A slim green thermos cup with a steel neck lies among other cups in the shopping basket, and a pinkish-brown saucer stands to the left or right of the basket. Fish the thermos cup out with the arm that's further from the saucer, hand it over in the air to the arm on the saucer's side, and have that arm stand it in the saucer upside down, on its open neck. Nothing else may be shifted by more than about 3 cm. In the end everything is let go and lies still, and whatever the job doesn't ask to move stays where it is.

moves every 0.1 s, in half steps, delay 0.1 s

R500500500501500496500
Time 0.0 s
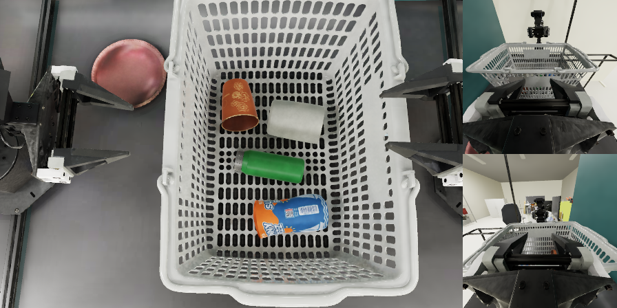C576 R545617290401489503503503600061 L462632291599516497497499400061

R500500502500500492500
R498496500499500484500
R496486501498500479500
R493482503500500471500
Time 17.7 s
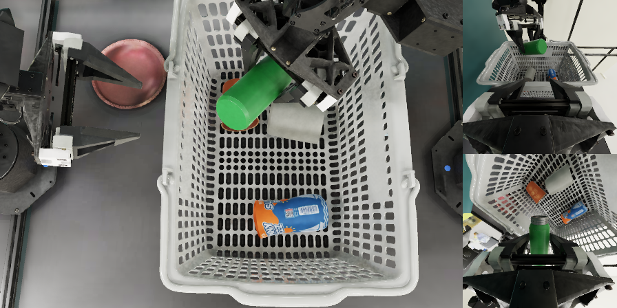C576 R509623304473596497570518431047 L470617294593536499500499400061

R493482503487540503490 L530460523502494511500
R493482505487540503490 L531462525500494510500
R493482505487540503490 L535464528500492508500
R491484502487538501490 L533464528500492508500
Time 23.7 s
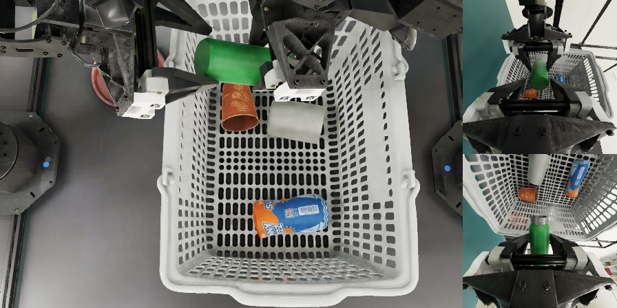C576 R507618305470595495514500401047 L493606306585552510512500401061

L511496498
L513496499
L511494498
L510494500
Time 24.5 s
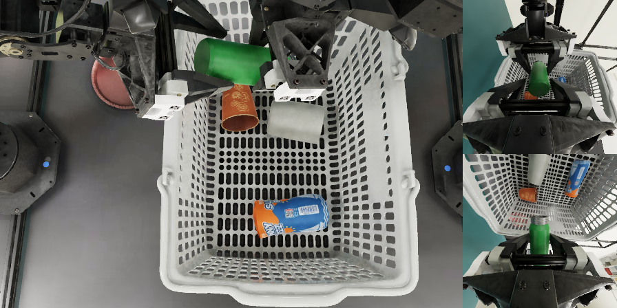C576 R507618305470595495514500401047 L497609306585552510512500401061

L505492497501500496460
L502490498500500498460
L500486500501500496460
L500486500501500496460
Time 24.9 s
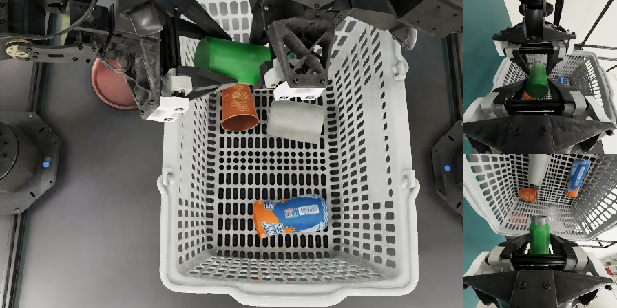C576 R507618306470595496514500401047 L498609306585552510511500401048

L498486500501500496460
L500488500
L500488500
L500488500
L500488500
L500488500
L500488502
L500488500
L500488502
L500488502
L500488500
L500488500
L498486502
L500488500
L500490500
L500488500
L500488500
L500488500
L500488500
L500488502
L498486502
L500488500
L500490500
L500488500
L500488502
L500488502
R500500498500500500515 L500488502
R500500500500500500515 L500488500
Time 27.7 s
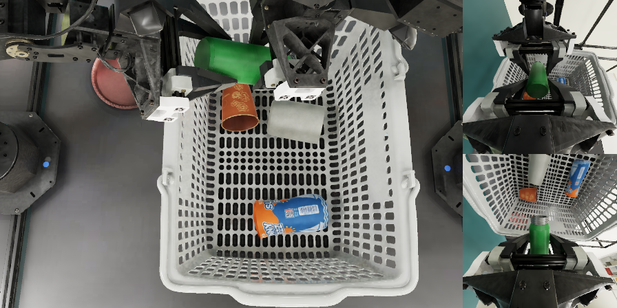C576 R507618306470595496514500401047 L498609306585552510511500401048

R500500500500500500513 L500488500
R502500509 L498488500
R504500511 L498486500
R504500511 L498486500
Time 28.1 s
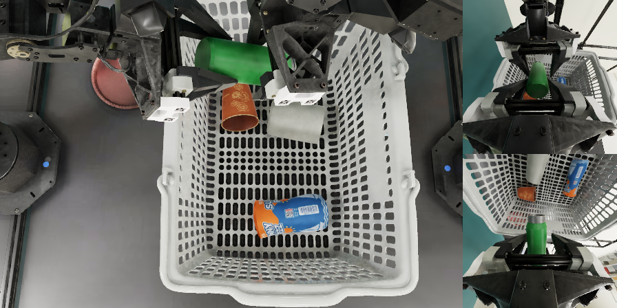C576 R506618304469595494515499401060 L498609306585552510511500401048

R503502513 L498486500
R506496511502502502500 L498486500
R510488510 L498486500
R520474512500502508500 L490480498
R530458515499504512500 L482474498
R541444519500504518500 L464464498
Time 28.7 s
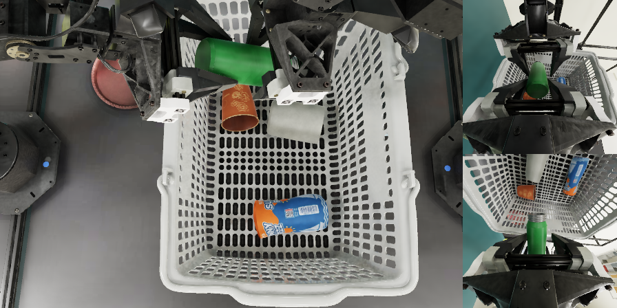C576 R507616304466594494515499401060 L498609305585552509511500401048

R543440520500504518500 L449452501498498498490
R538450523499504516500 L432448510496494501490
R533462526499506512500 L424450518493492505490
R524482524501506506500 L423462534486486509490
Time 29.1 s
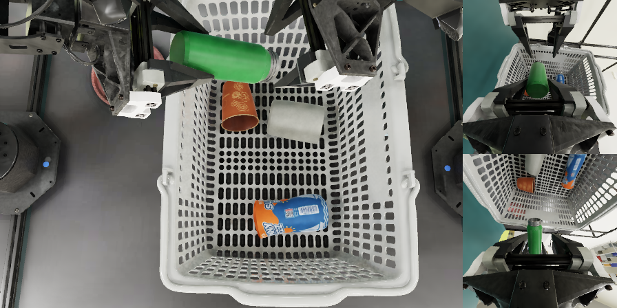C576 R511606303456590492517500401060 L491605305584554509512499401048

R516494522 L423470545482482515490
R512502521 L448480532488486510490
R507504522 L452486534485486513490
R507506522 L446492539480484516490
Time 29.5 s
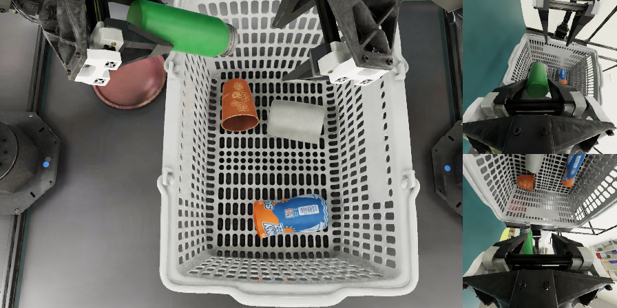C576 R513603303453588492516500401060 L479602313577562512522491403048

R507506522 L453492539485484513490
R507506522 L451494545484482515490
R507504522 L447494544482482519490
R507506522 L457496540484486517490
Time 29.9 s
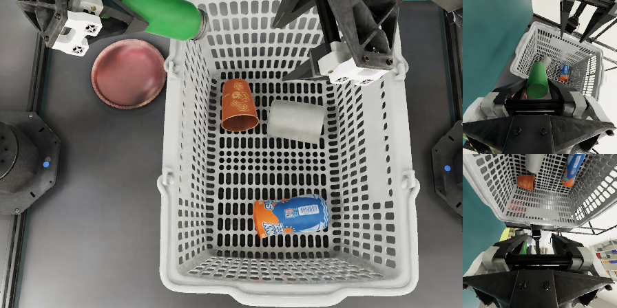C576 R514603304453588492516500401060 L471601320569571513534484407048

R506506518 L456502544482484519490
R505506513 L449504544479484520490
R507504514 L459502538484486517490
R505506513 L454504543482482519490
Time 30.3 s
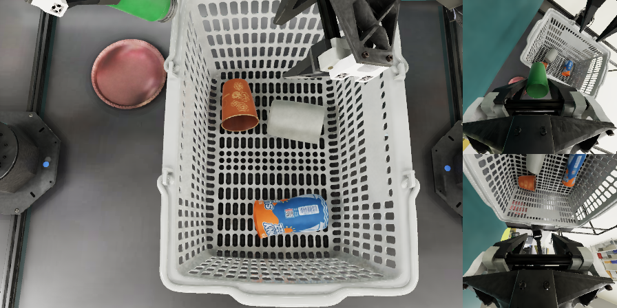C576 R514603304453588493515500401060 L462602328559580512546479414048

R507504514 L452504543479482520490
R507504514 L460504534482486517490
R506504511 L459518536482482517490
R507504514 L460532534481480520490
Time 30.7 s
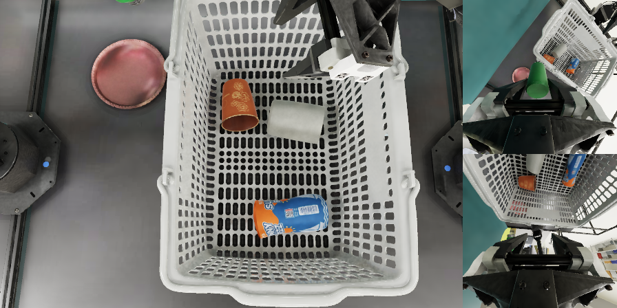C576 R514603304453588493515500401060 L454603336548587509557477421048

R507506514 L463554531480476524490
R505504513 L467568528482474525490
R507504514 L478566516488482520490
R507502514 L484574507488484518490
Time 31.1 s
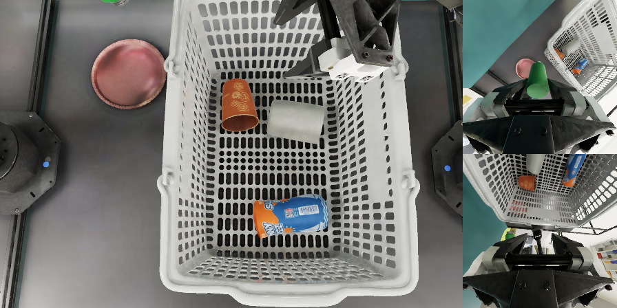C576 R514603304453588493515500401060 L448611342536593507571478433048

R507506514 L487582503490482518490
R505504513 L489590504489482520490
R505504513 L492566500493488515490
R505504513 L493566496493490515490
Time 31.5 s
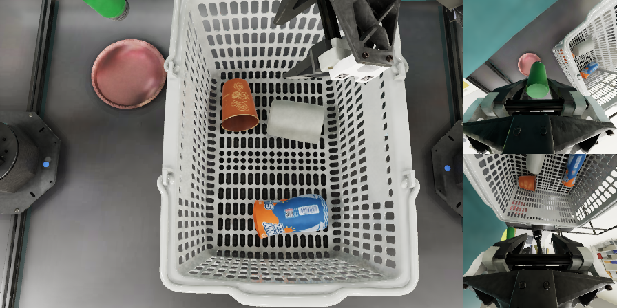C576 R514603304453588493515500401060 L446624344526596506580482442048

R506504511 L493576496492488517490
R505504513 L493588496490484518490
R506504511 L493562494493490513490
R505502507 L493562494493492513490
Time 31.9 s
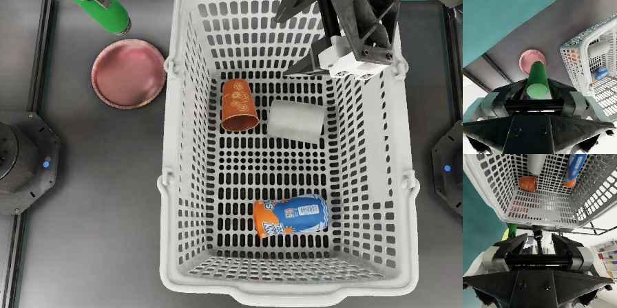C576 R514603305453588493514500401060 L445635345518598504586486450048

L491574494493490513490
L491584494493488515490
L491584494495488515490
L491578494495490513490
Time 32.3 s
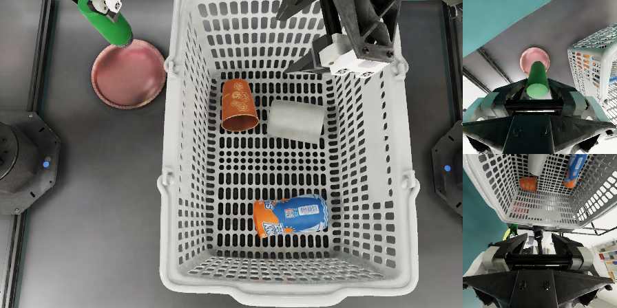C576 R514603306453588494514500401060 L445647346511599502590491457048

L492568492495494511490
L493548492496496507490
L493540492498496508490
L494538490498498508490
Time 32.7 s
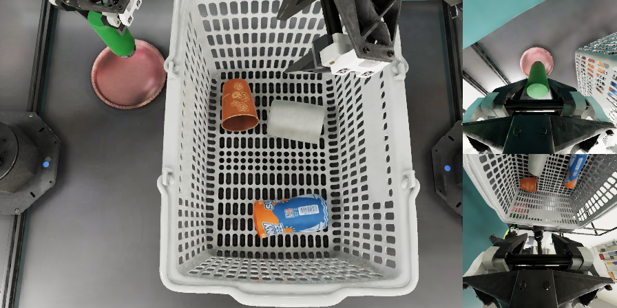C576 R515603306453588494514500401060 L444657346507600501592494462048

L494534490496498507490
L492532488497498505490
L492526490497498505490
L492522490
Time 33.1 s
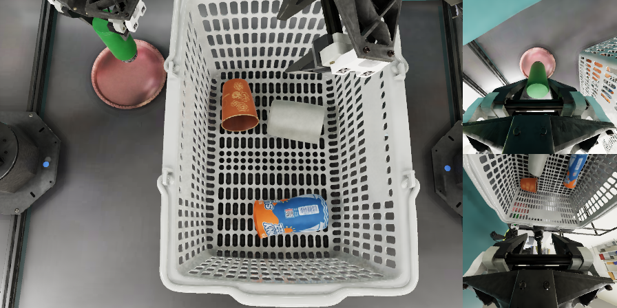C576 R515603306454588494514500401060 L444662346505600501593496464048

L492520490497500505490
L492522490497498505490
L492522490497498505490
L494516489
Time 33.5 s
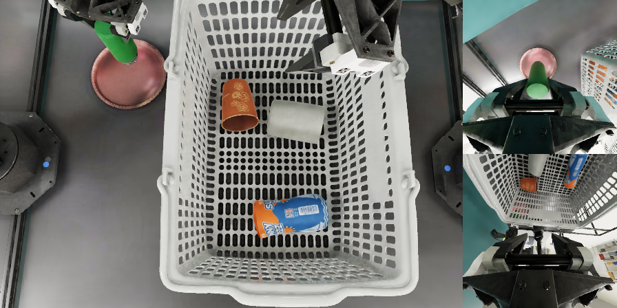C576 R515603306454588494514500401060 L444664346503600501594497465048

L494510489
L494508489
L492506488
L492506488
L492506490
L492506490
L492506488
L494506490
L492506490
L494506489
L492506488
L492506490
L492506490
L492506490
L492506488
L494504490
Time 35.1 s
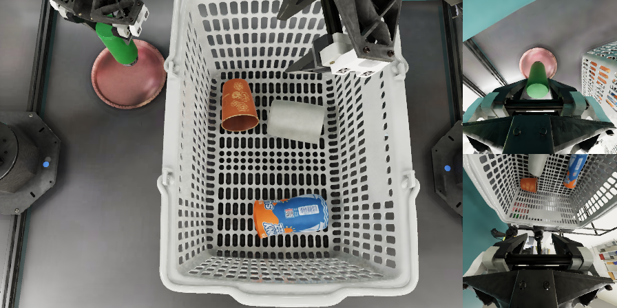C576 R515603306454588494514500401060 L444666346503600500594498465048

L496504491
L496504491
L494504490
L496504491
L495502493
L495502493
L495502493
L495502493
L494506490
L494508489
L497510487
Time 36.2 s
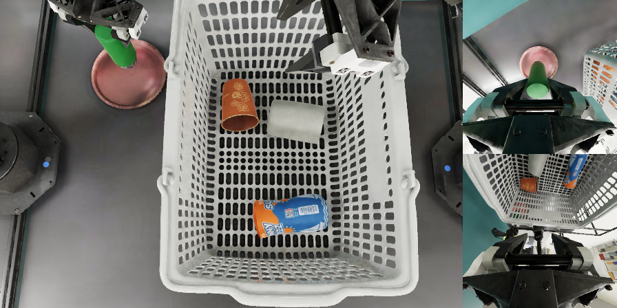C576 R515603306453588494514500401060 L443667345502600500594498465048

L499510487
L498508489
L496508489
L498508489
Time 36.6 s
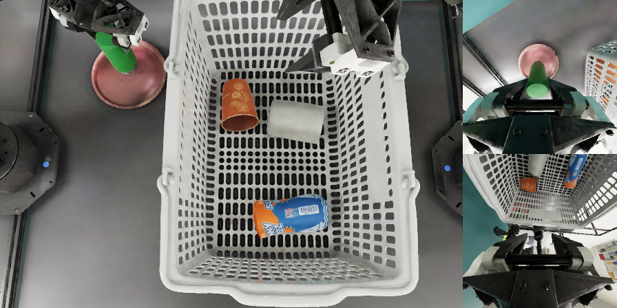C576 R515603306453588494514500401060 L443669344501600499594499465048

L498506489
L498506491
L498508491
L497506493
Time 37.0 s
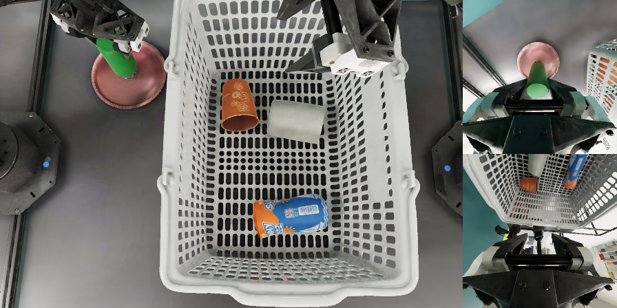C576 R515603306453588494514500401060 L443671342501600499594499465048

L499508496
L500508498
L498508498
L498512498
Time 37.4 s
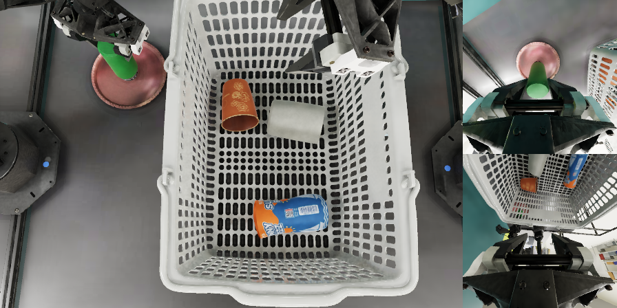C576 R515603306453588494514500401060 L443673342501600500594498465048

L498514498
L498514498
L498516498
L500500500
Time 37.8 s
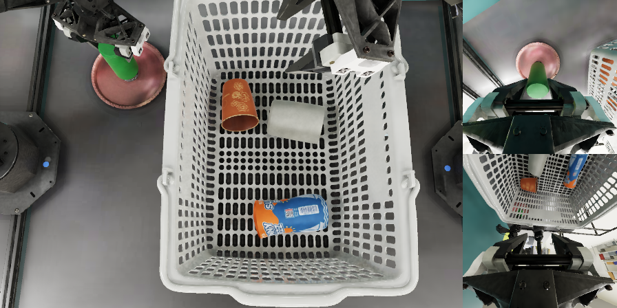C576 R515603306453588494514500401060 L443674342502600500594498465048

L500500500500500500490
hold
hold
L498502500500500500514
L500500500500500500513
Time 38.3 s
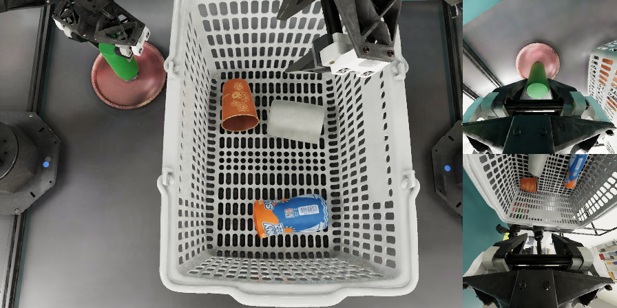C576 R515603306453588494514500401060 L443674342502600501594498465048

L500498500500500500511
L500496500
L500480500
L500464500
